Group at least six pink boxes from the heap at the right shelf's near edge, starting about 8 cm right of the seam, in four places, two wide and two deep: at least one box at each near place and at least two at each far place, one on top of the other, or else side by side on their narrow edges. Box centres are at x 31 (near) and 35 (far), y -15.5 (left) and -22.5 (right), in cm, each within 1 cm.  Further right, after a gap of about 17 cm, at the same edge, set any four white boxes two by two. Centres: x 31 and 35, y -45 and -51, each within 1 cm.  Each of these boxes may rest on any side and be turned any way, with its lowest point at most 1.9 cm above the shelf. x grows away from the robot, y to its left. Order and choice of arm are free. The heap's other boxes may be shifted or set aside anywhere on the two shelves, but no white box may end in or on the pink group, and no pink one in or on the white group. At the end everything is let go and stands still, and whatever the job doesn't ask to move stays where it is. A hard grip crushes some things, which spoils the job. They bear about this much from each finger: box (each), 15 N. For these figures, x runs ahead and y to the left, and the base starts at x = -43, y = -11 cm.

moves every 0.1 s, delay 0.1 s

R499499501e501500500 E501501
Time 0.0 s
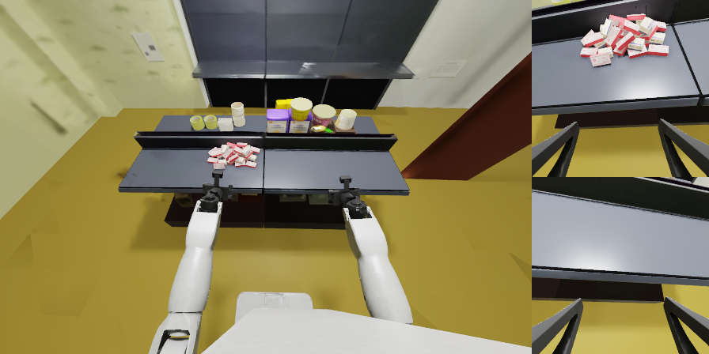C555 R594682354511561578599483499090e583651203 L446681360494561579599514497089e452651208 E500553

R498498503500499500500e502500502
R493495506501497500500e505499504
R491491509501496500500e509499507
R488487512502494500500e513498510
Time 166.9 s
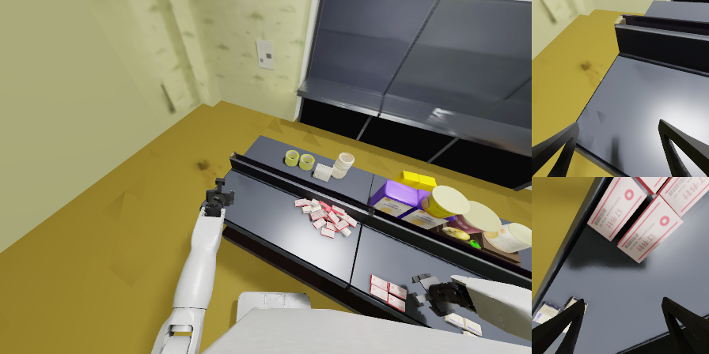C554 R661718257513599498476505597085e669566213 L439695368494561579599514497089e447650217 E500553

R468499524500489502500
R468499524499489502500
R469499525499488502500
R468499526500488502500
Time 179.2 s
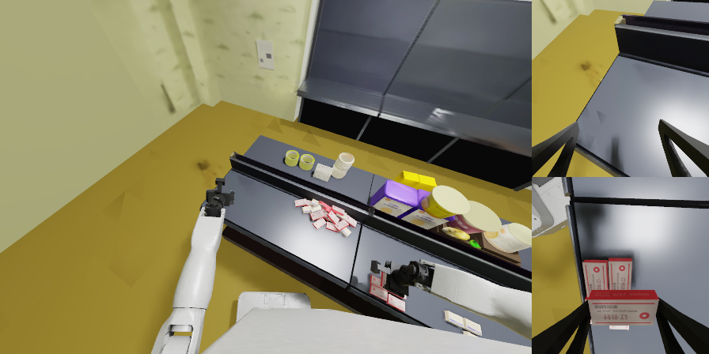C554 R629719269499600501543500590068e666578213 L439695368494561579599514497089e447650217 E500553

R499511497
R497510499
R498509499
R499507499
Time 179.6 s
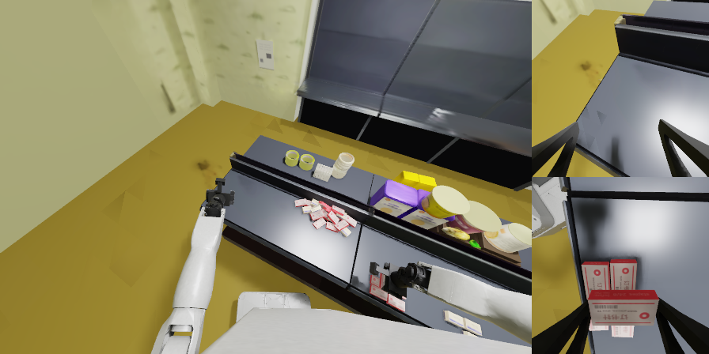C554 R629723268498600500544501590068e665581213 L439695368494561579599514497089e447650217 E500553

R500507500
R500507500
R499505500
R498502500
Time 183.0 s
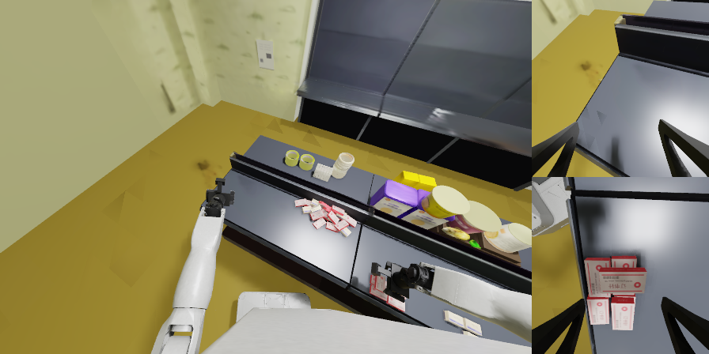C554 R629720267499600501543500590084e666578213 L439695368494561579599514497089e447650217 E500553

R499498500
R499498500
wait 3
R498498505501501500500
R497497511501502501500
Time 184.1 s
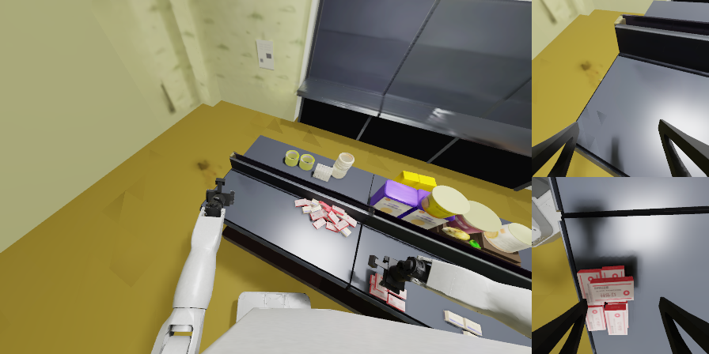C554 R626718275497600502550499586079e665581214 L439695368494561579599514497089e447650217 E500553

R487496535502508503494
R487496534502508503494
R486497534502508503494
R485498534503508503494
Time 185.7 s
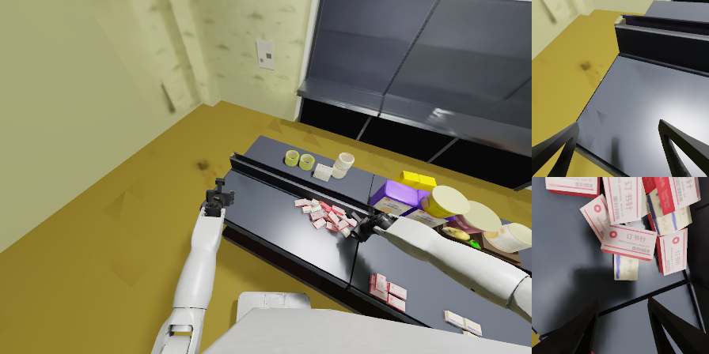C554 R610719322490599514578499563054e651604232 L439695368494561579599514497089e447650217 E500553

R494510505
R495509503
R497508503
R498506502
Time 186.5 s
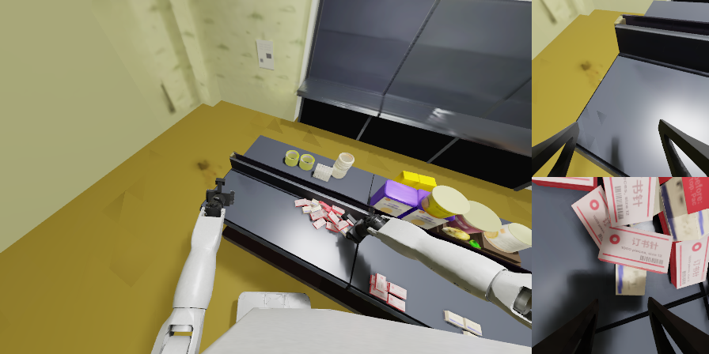C554 R608727322490599513578500563054e647607236 L439695368494561579599514497089e447650217 E500553

R499499505
R499500502
R499499501
R499498502
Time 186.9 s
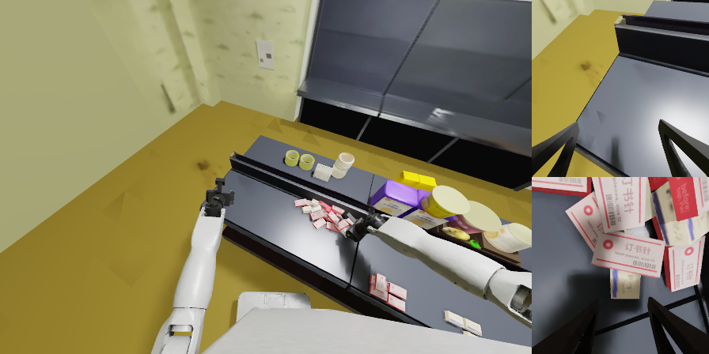C554 R608727324490599514578499563054e647608236 L439695368494561579599514497089e447650217 E500553

R499498501
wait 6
R500500501
R500502501
R500506502
R499510501
R498513501
R496514501
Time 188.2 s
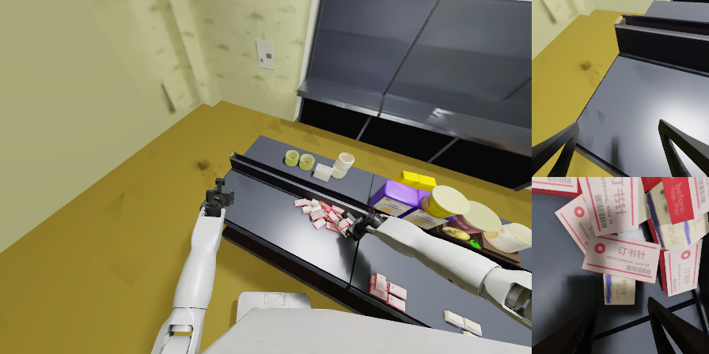C554 R609729325491598515578498563054e645609237 L439695368494561579599514497089e447650217 E500553

R496512501
R496509501
R498505500500501501495e498499506
R499501500500501501495e500497505
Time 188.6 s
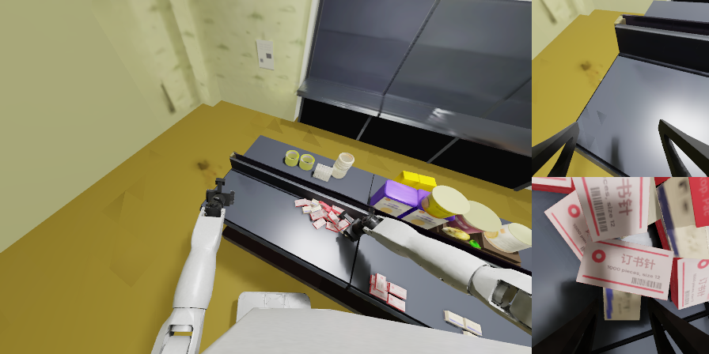C554 R607734325490598514578499563053e642612239 L439695368494561579599514497089e447650217 E500553

R501498502500500500494
R502496503500500500494
R502497502500500500494
R502498500500500500494
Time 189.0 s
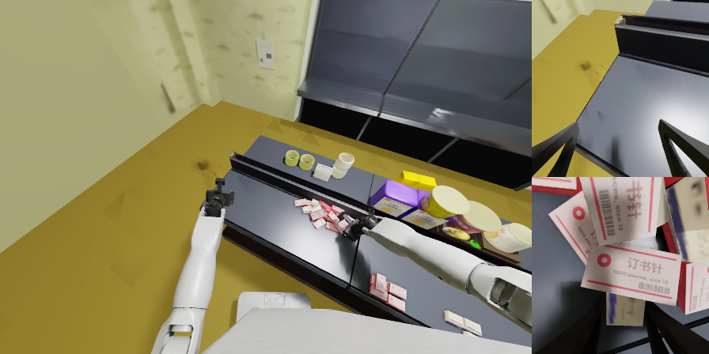C554 R606734326489598514578500563044e642611240 L439695368494561579599514497089e447650217 E500553

R502499499500500500494
R501499500500500500494
hold
hold
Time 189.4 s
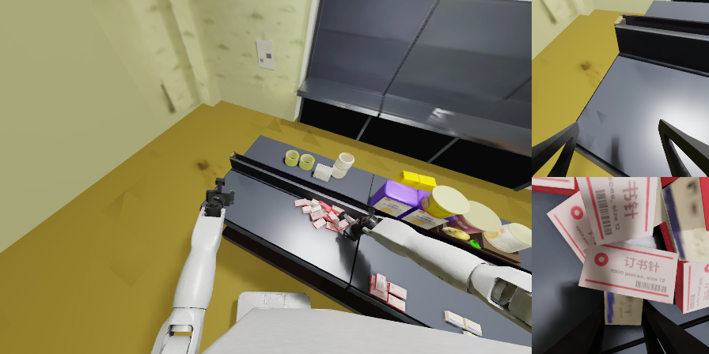C554 R607734326489598514578499563037e643611240 L439695368494561579599514497089e447650217 E500553

hold
R501497498
R502496496499501499500
R505490494
R505484493
R505477494499498499500
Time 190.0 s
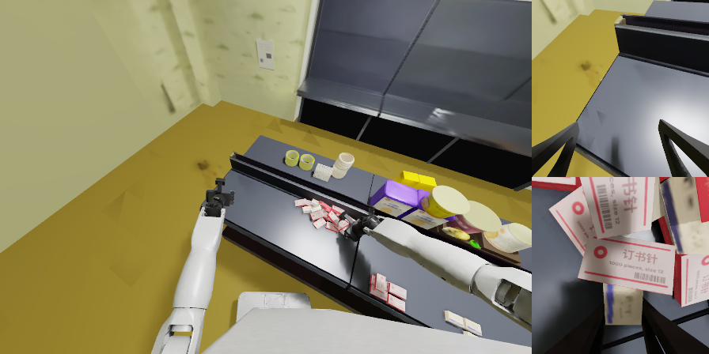C554 R607732324490599513578500563036e644610239 L439695368494561579599514497089e447650217 E500553

R507472495498496497500
R505468498496493496500
R502466502495492495500
R501472506497494496500
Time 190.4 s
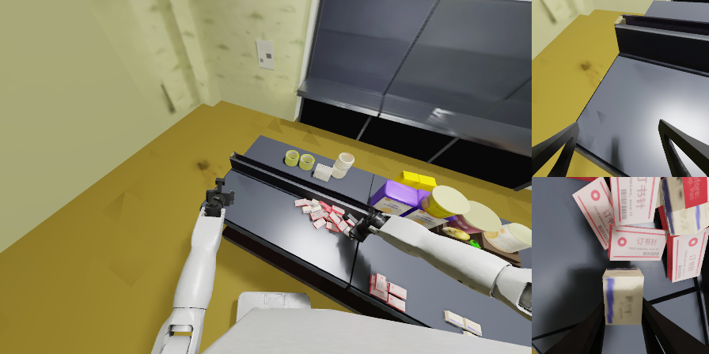C554 R610723321493600507574500567036e649604238 L439695368494561579599514497089e447650217 E500553

R499479506498495497500e506483513
R500490502499497498500e504488509
R500494502
R500494505
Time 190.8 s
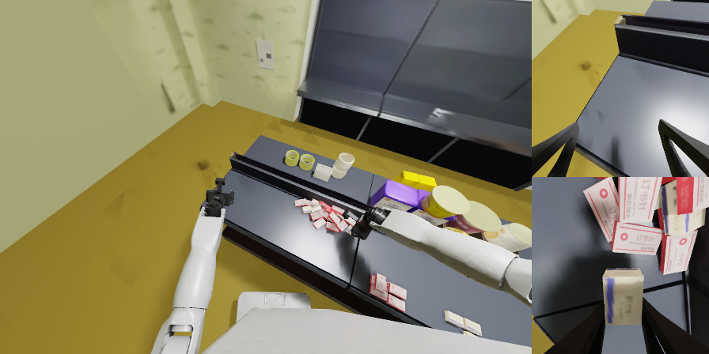C554 R610718321497600503570499572036e651599242 L439695368494561579599514497089e447650217 E500553

R499497502
R499497501
R499498501
R500498501
R500498501
R500498501
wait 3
R503499494
R506500490
R515499481500498501500
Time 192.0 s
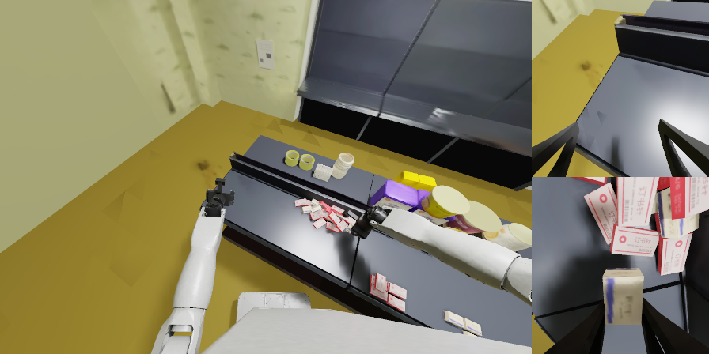C554 R610716322497600504569499572036e652598241 L439695368494561579599514497089e447650217 E500553

R522499473
R528497468499497500500
R530497467
R528498467500497500500
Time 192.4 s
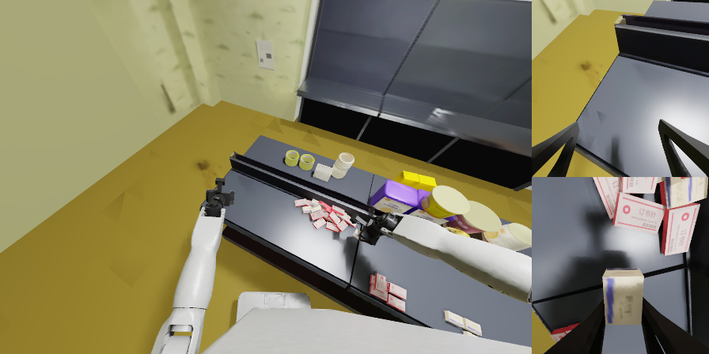C554 R617715313495600505568500574036e657592235 L439695368494561579599514497089e447650217 E500553

R527498468500497501500
R528499466500497500500e514475484
R529499466500497500500
R527497470500497500500
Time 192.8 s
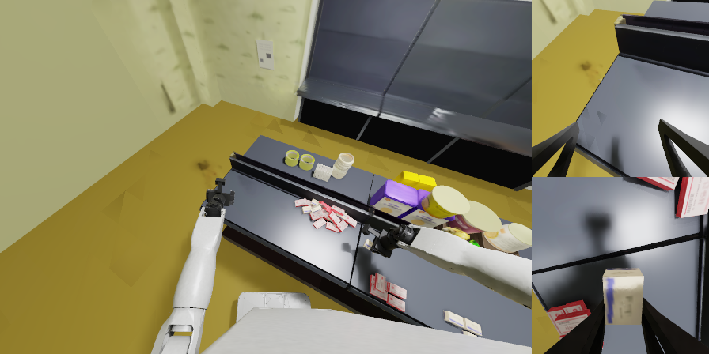C554 R626716300493600505564501577036e662584228 L439695368494561579599514497089e447650217 E500553

R527494476501497500500
R527497471500497500500
R527500465499497501500
R528501464
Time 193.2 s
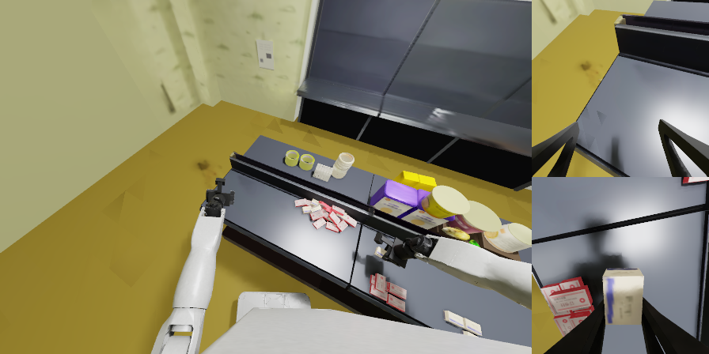C554 R636714292492599507561500579036e666576223 L439695368494561579599514497089e447650217 E500553

R529499467500497500500
R529499469500497499500
R529499468500497499500
R528500467500497500500
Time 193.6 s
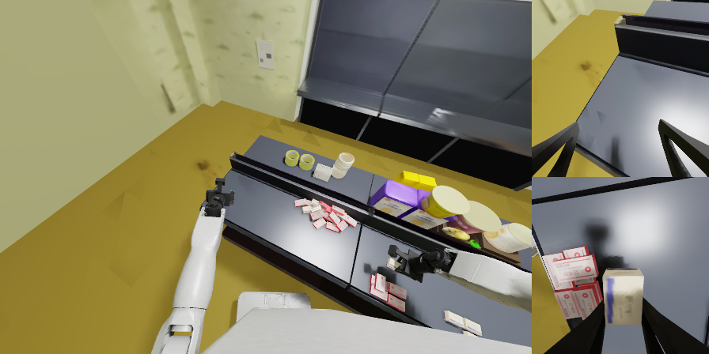C554 R645714280490599507558500582036e668570218 L439695368494561579599514497089e447650217 E500553

R528500467
R530500467499498500500
R529500468500497500500
R528500468500497500500
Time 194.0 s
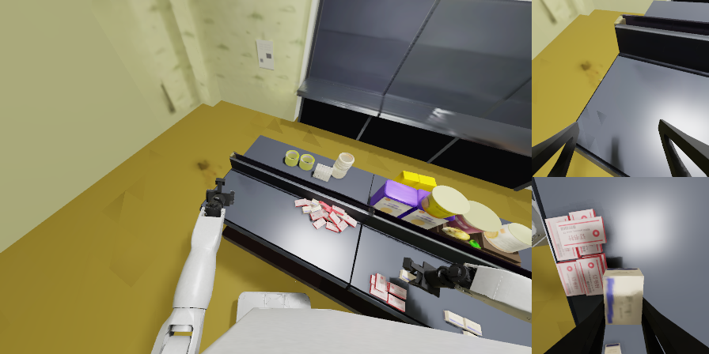C554 R655714269488599507555501584036e669564214 L439695368494561579599514497089e447650217 E500553

R528500467499497500500
R528500467499497500500
R528500468500497500500
R527501468500497500500
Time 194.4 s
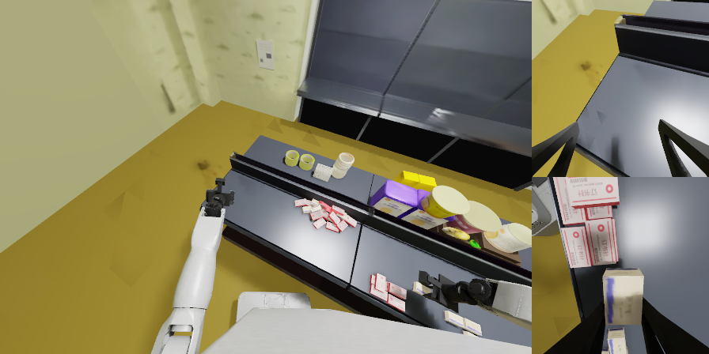C554 R664714257487599507551501586036e670560211 L439695368494561579599514497089e447650217 E500553

R528501467500497500500
R527501468500497500500
R528500468499497500500
R527501467499497500500
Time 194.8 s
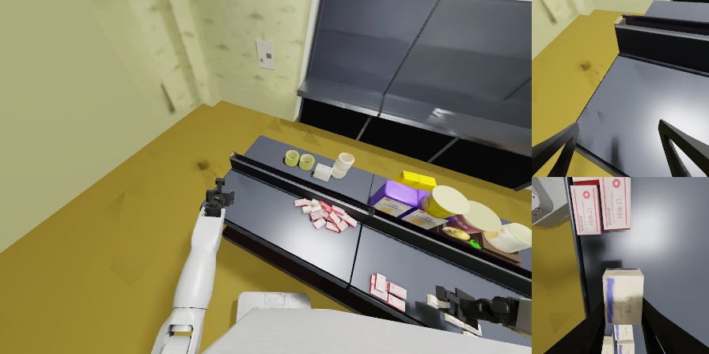C554 R674715246485599508548501588036e670558209 L439695368494561579599514497089e447650217 E500553

R527501468
R526503467500498500500
R525503467
R525505468
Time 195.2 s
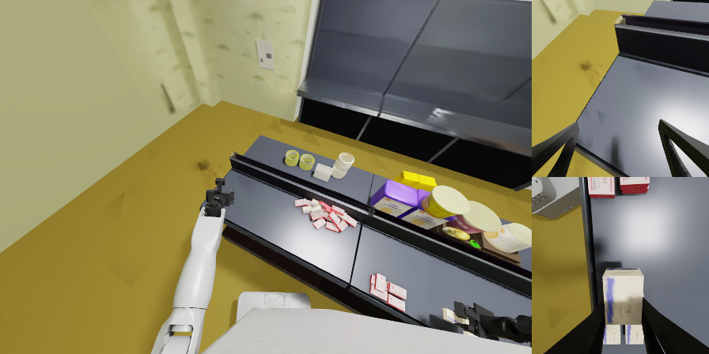C554 R684715235485598508545500589036e670558208 L439695368494561579599514497089e447650217 E500553

R521505471
R512505480499499500500
R508508486
R506511488
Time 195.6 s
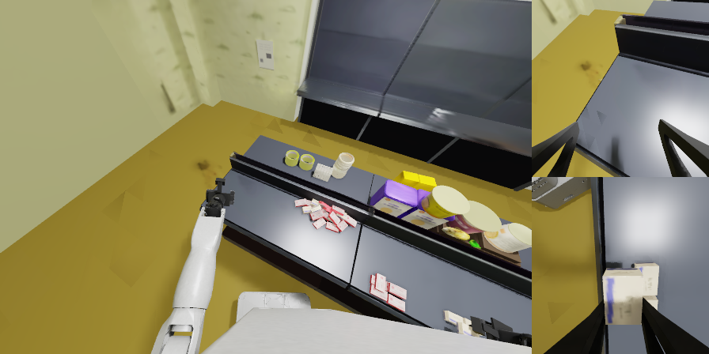C554 R692717225485599507544500590036e670560207 L439695368494561579599514497089e447650217 E500553

R504511490
R500512492
R499511495
R499510497
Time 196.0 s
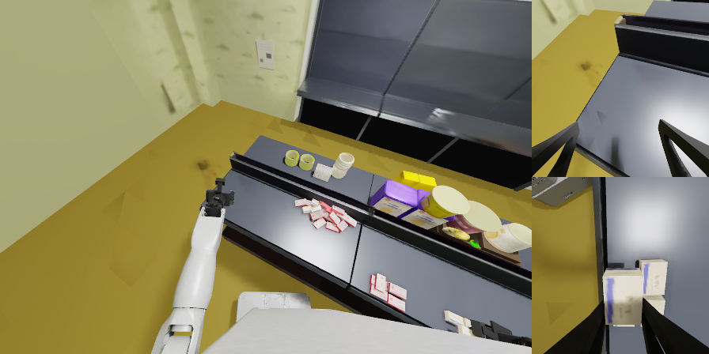C554 R694721223485599507544500590036e669564208 L439695368494561579599514497089e447650217 E500553

R498509497
R499508496
R499508496
R498508496
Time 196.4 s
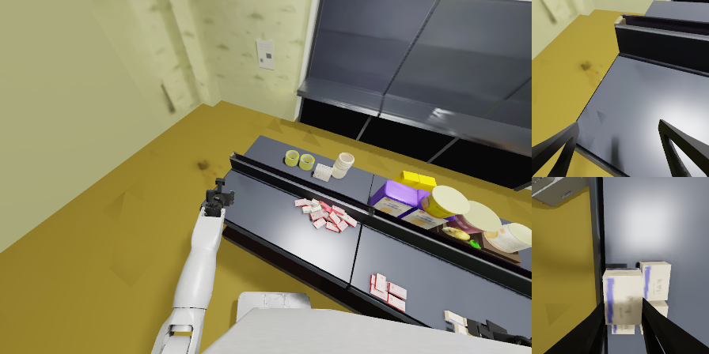C554 R694724224485599507544500590036e669567208 L439695368494561579599514497089e447650217 E500553

R498507496
R498504496
R499501496
R500500496
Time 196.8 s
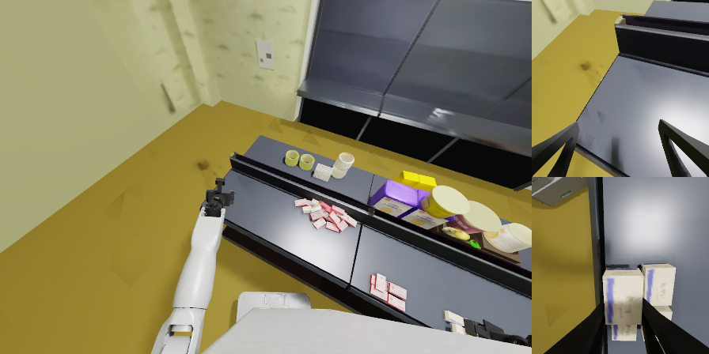C554 R693726224485599507544500590036e668569208 L439695368494561579599514497089e447650217 E500553

R500500496e499500495
R500500497
R499500495
R499499496
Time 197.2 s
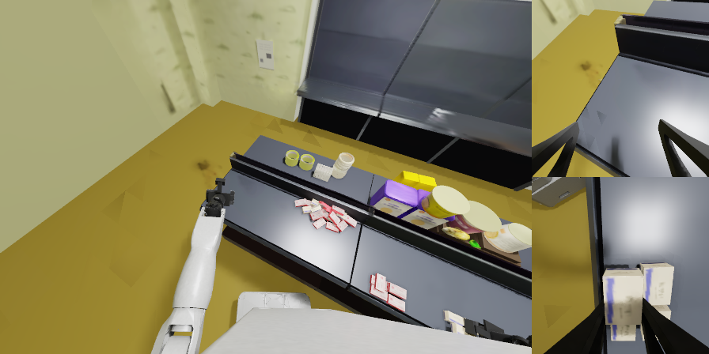C554 R694726223485599508545500589036e668570208 L439695368494561579599514497089e447650217 E500553

R499499504
R500498507
R500499502
R500499498
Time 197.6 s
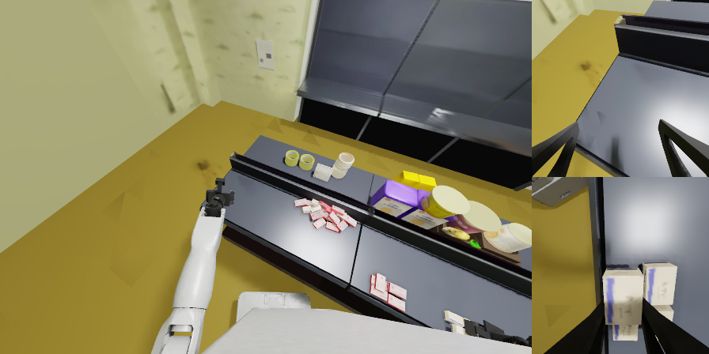C554 R694726223485599508545500590036e668570208 L439695368494561579599514497089e447650217 E500553

R500499497
hold
hold
hold
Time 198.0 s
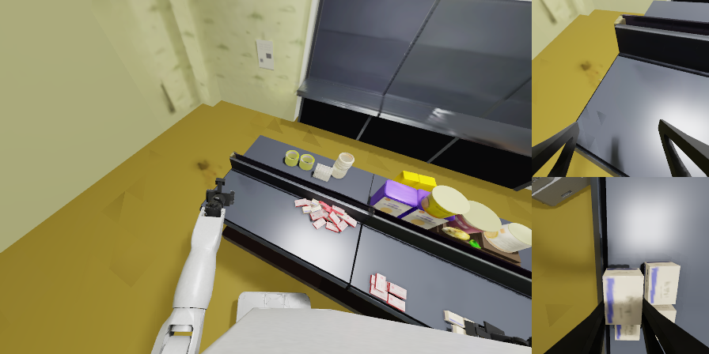C554 R693726223485599507544500590036e668570208 L439695368494561579599514497089e447650217 E500553

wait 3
R499500500
R499502500500500501500
R499505500
R500508500
R499512501
R498514500
